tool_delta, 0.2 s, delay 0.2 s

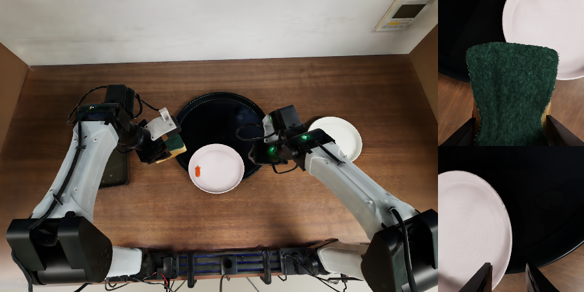R 108 688 234, -41 90 18, 91 39 9, 25. L -162 640 240, 39 92 9, 53 -15 -83, 49. Camera 794, 0 93 36, 100 0 0

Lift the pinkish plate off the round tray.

R494502509499496504501 L500500500500500500494
